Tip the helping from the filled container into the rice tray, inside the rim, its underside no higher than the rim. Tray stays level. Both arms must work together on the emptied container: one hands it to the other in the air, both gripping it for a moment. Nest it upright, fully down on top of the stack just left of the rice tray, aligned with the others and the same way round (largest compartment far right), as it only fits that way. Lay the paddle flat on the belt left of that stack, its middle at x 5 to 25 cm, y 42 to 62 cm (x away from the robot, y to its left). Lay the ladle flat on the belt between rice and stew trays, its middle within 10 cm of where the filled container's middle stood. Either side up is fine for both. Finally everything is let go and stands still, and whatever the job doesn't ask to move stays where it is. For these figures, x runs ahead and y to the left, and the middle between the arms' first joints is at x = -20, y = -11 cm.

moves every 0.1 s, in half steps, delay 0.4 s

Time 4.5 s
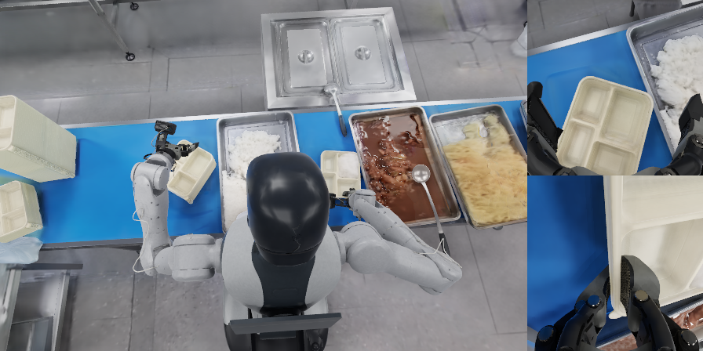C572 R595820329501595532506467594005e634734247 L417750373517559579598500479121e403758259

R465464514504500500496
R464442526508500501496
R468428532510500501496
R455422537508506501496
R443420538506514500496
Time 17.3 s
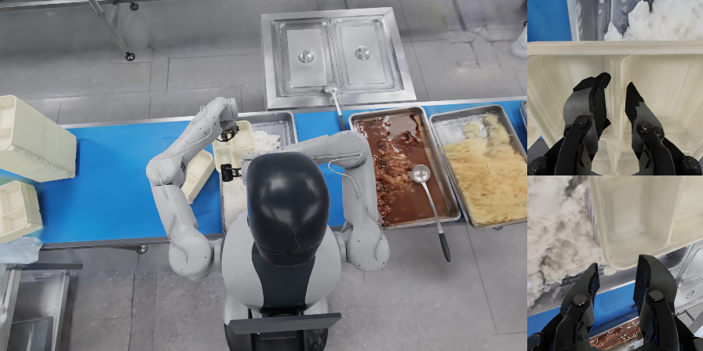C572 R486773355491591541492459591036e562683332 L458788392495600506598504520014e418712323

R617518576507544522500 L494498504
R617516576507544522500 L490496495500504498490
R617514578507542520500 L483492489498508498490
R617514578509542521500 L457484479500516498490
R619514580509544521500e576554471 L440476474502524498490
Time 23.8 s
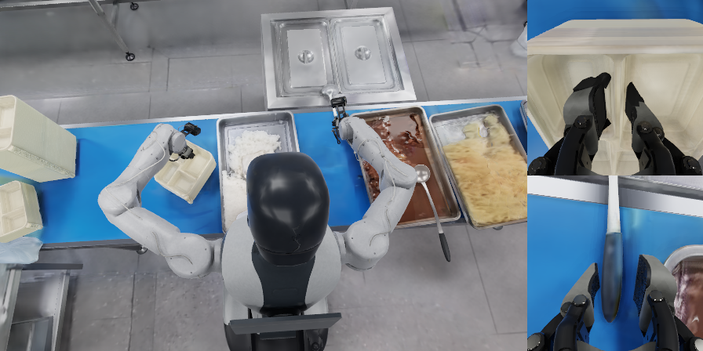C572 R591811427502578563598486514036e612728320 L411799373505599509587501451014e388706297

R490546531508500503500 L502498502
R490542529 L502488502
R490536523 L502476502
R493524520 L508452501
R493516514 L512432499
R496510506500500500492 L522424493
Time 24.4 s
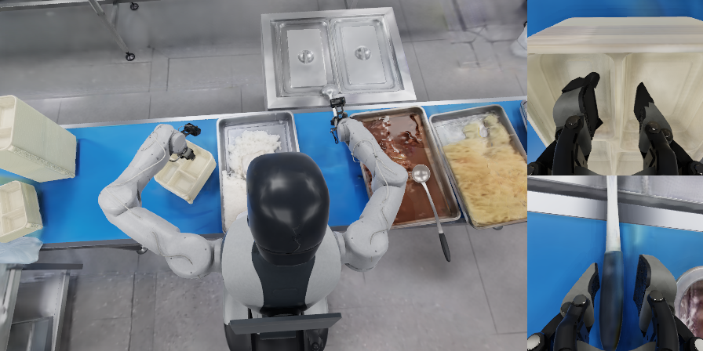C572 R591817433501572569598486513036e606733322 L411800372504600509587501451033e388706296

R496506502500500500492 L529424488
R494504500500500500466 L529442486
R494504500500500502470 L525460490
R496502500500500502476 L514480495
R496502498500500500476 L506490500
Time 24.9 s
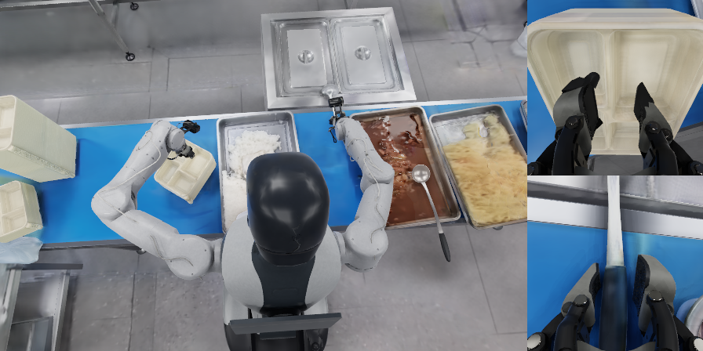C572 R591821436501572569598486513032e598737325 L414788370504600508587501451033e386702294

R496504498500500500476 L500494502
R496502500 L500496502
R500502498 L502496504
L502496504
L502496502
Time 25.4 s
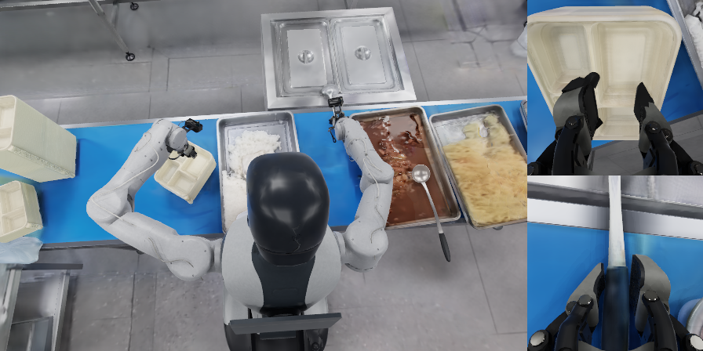C572 R590821437501572570598486513024e598737325 L418781368504600509587501451033e385700291

hold
hold
hold
hold
R498490498 L512500495500502500513
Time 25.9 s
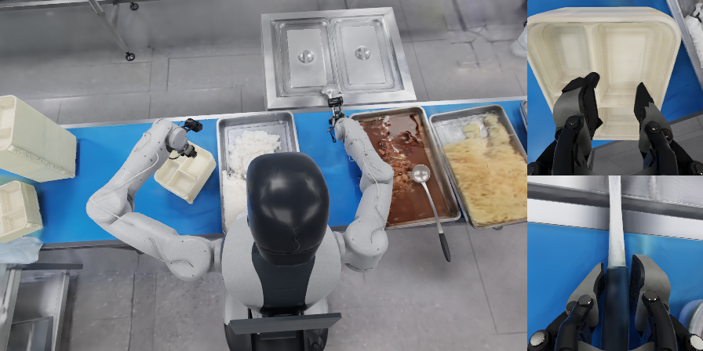C572 R590821437501572570598486513024e598737325 L418781368504600509587501451033e385700291

R498478498 L525500490500506500513
R495454486 L554498476502514498508
R495432478 L576498465502518496500
R493426447 L603500453502524496500
R495432422506498500490 L616500448504528496500
R495452391506496500490 L626500442504530494500
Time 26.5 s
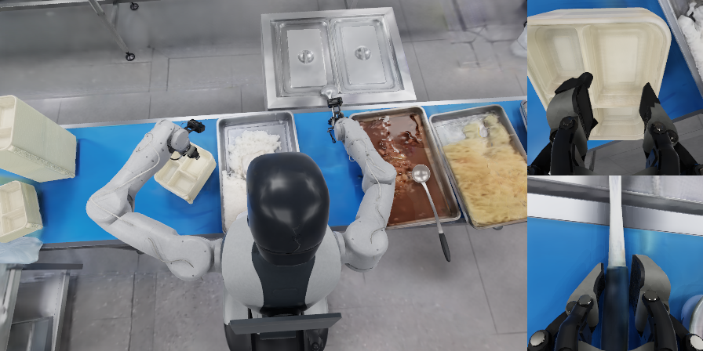C572 R589820435501573568598486513024e601735323 L421781366505599509586501449044e385700292

R498462376506498500490 L622500442502528494500
R499476366e577490403 L621510436502528496500
R499486364504498500490e565494402 L617516432502528496500
R501494364504498502490 L611526421502528496500
R501500362504498502490 L608534419502526496500
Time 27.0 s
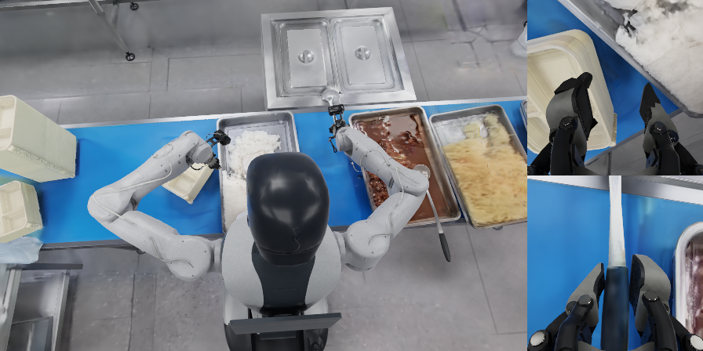C572 R586808415501571570598486514024e621727311 L448780355510599511574500432045e386700294

R503502366504498500490 L604540413500526496500e539540549
R503508368 L604540413500526496500e549550551
R502520384504498500490 L604540411498524494500
R501532398 L606538411500524494500
R499542420 L592536420500522498500
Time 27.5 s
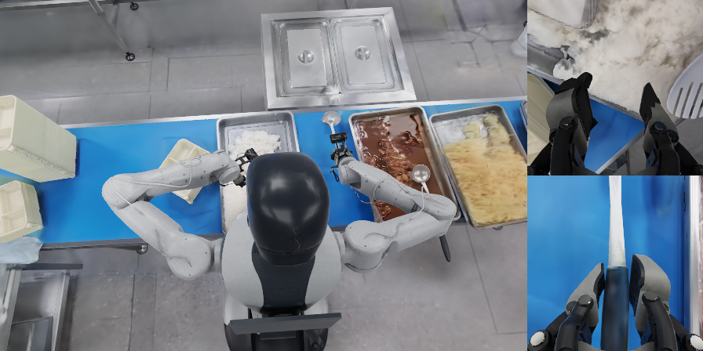C572 R585806381498570572598487515024e635723290 L476785338516598512557501418045e394703304

R498546438 L579532427500522498500
R498538468 L553524451500514498500
R499532484 L534518466498508498500e533530512
R500516500 L517510485e516520503
R500508504 L507504490
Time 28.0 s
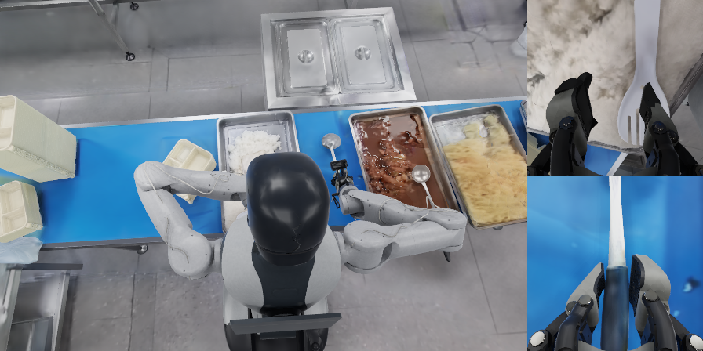C572 R585814355498568573598487516024e639720279 L500793319521597510541501409045e409713317

R500502506
R500500506
R500498506
R500498506
R500498506
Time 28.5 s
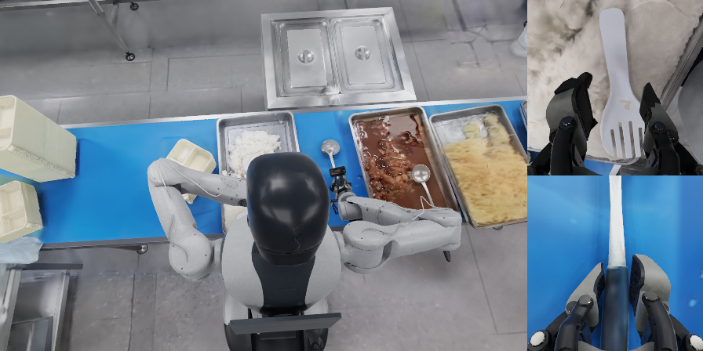C572 R585820351498569573598487516024e638723280 L507796313523597509536500407045e416717320

R500498506
R500498506
R500498504
R502498504502500498522 L502514500500496500500
R502498504502500498522 L502528500500490500500
R500486504502500500519 L504550500500486502500
R500470504 L508564501500486502500
R503438518 L508560499498492500500
R508414535 L506548498
R510398557 L504532500
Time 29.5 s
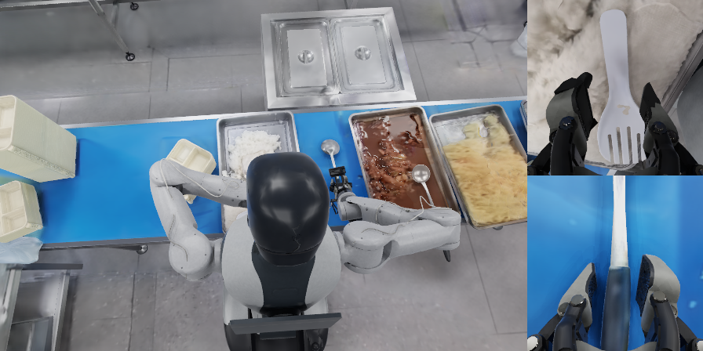C572 R584820351498568573598486516043e638722280 L507800313523597510540500408045e417720320

R512398567 L502522500
R510418557 L502510500500500502460e500516494
R507442543 L500504500500500502460e498512494
R505474520 L503504492498502500467
R503486510 L501504492498502500470
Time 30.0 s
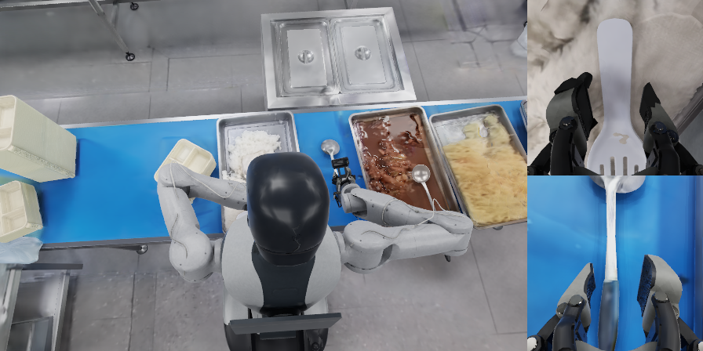C572 R585804357497569572598487516045e640716276 L509811314522597511545500411045e420726320

R502496502 L499504492498502500470
R502496500 L499504492498500500470
R502496502 L498504494
R502496502 L498504494
L498504494
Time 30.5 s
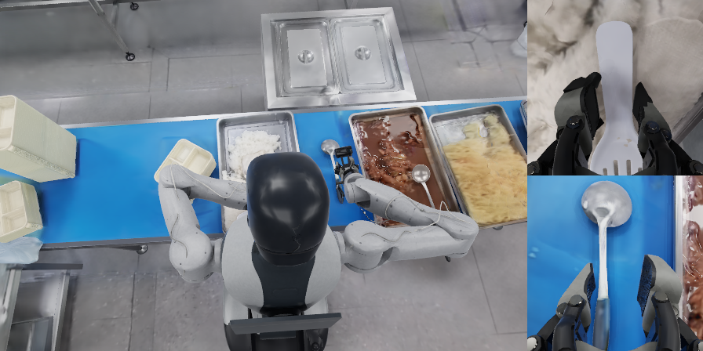C572 R586795364497568573598487516045e640714275 L509811315522597512545501411030e420728319

L498502494
L498502494
L498502494
L496490498
L496478502
L481454519500496500490
L469436542504492498490
L440430560504482498490
L417432569504474498490
L399438575506466498490e404464435
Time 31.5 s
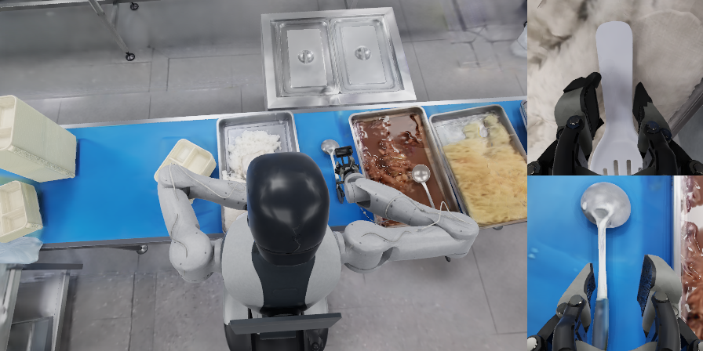C572 R586795364498568574598486516045e640713274 L508809314521597510545499411030e418726318

L393442577508464499490e407470424
L389446575506464498490
L387446573506464498490
L383448572506464498490
L381450568506466500490
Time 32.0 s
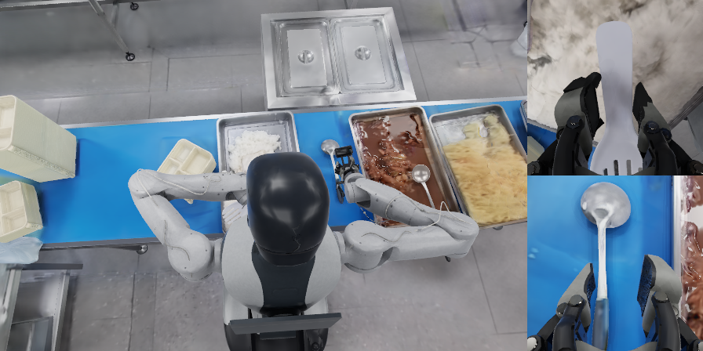C572 R586795364498568574598486516045e640713274 L490794327519597516562500422030e401717309

L374464558506468500490
L369474545506472500490
L360486533504474500490
L356490526506474498490
L354492522506474500490
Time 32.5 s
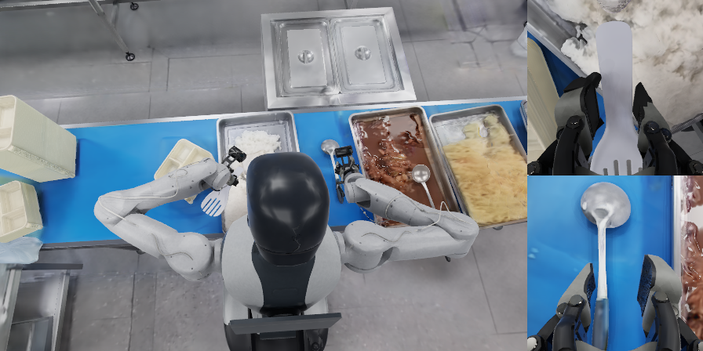C572 R586795364498568574598486516045e640713274 L461783342514596523582501443030e384709289

L354496518504474500490
L356496521504476500490
L354496518502476500490
L354496518502476500490
L354494518504476500490
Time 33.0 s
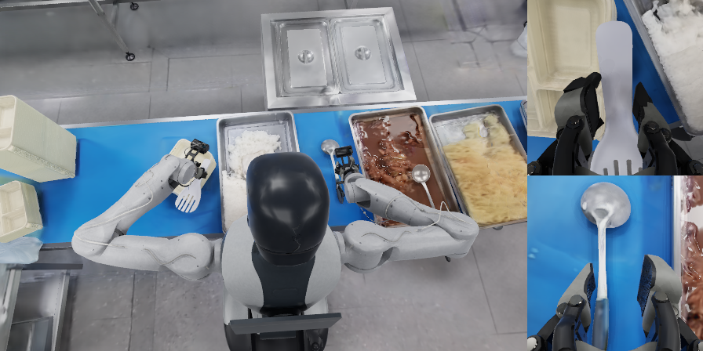C572 R586795364498568574598486516045e640713274 L427781349510595528592502461030e377704267

L354494518504476500490
L354496518504476500490
L353496516504474500490
L355498514502474500490
L369516513502478500490
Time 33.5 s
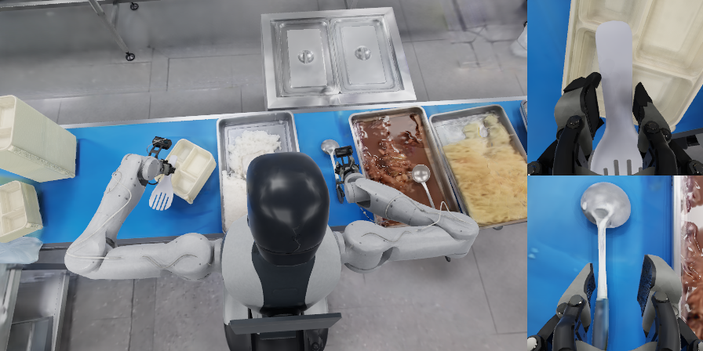C572 R586795364498568574598486516045e640713274 L393781352505595531598502479030e377702258

L381534512502480500490
L410572504502482500490
L434596502502484502490
L464618494498492500490e507550539
L480622495e510560537
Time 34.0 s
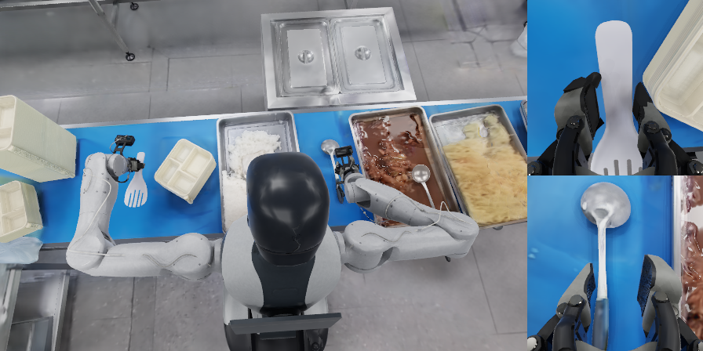C572 R586795364498568574598486516045e640713274 L359783356499594533600501498030e377703261

L492614493
L497602490
L496564500
L496548498
L494524502
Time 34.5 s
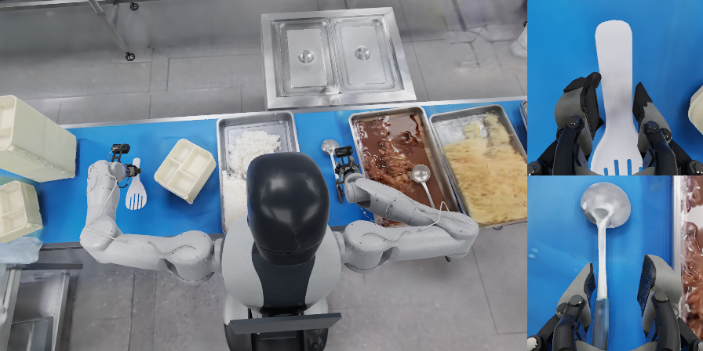C572 R586795364498568574598486516045e640713274 L347808357497594534600501506030e378712270

L496514500
L496502502
hold
L498498502
hold
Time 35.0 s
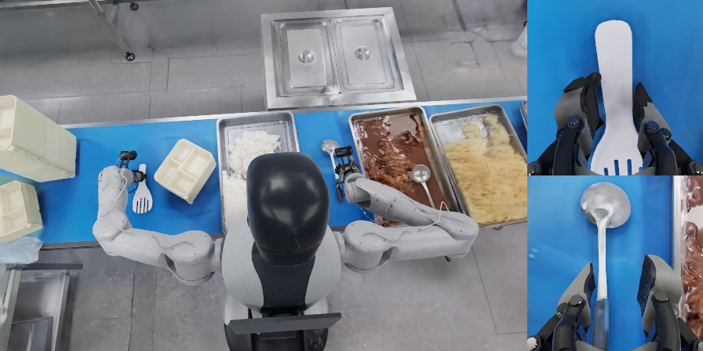C572 R586795364498568574598486516045e640713274 L347822356497594534600501507030e381719276

L498498502
hold
hold
hold
L498498502500498502521
L498498502500498502521
L502498500500500500518
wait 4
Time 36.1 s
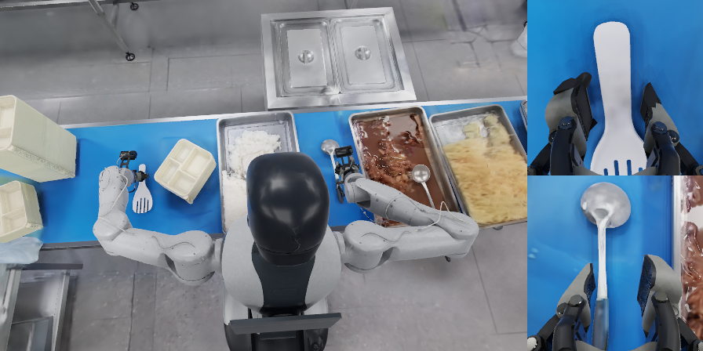C572 R586795364498568574598486516045e640713274 L347822357496594534600502507048e381719276

L500488500
L498476500
L496444504504500500500
L494420506508500501500
L488404505512500501500
L488402503512500501500
L490424503510500501500
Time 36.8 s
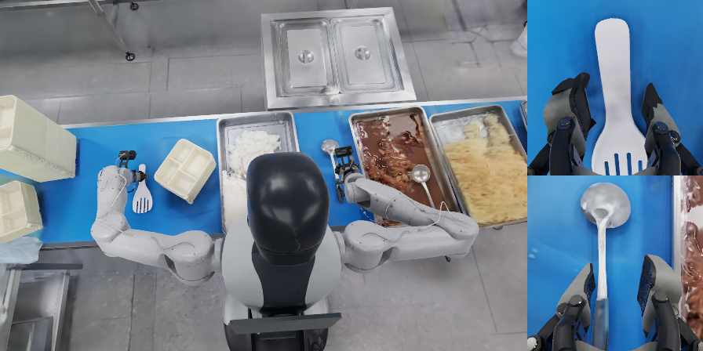C572 R586795364498568574598486516045e640713274 L347819356496594533600502507049e380717274

L494448506508500501500
L500476502
L500490502
hold
hold
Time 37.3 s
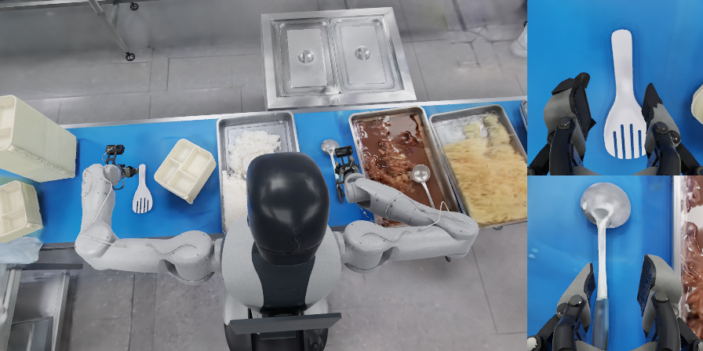C572 R586795364498568574598486516045e640713274 L344799356495591541600502507049e377708265

hold
hold
hold
hold
hold
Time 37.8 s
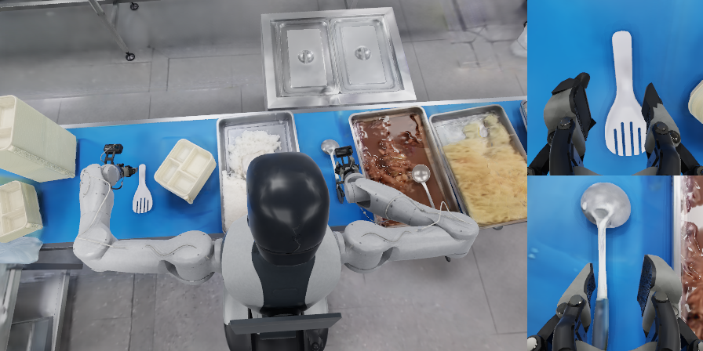C572 R586795364498568574598486516045e640713274 L344797356495591541600502507049e377707264

hold
hold
hold
hold
hold
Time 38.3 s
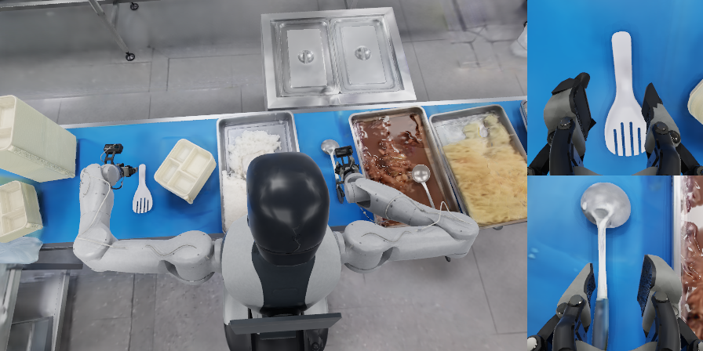C572 R586795364498568574598486516045e640713274 L344797356495591542600502507049e377707264

hold
hold
hold
hold
hold
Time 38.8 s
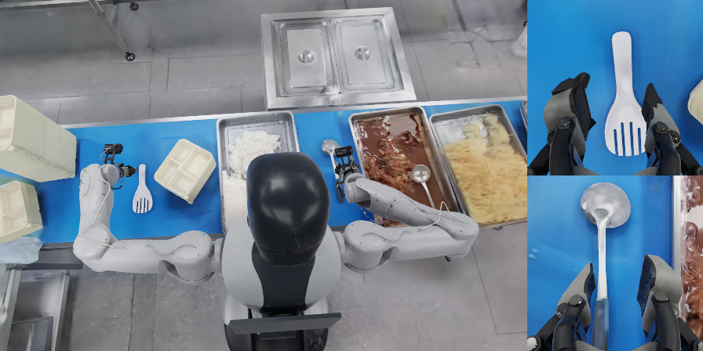C572 R586795364498568574598486516045e640713274 L344797356495591542600502507049e377707264

done
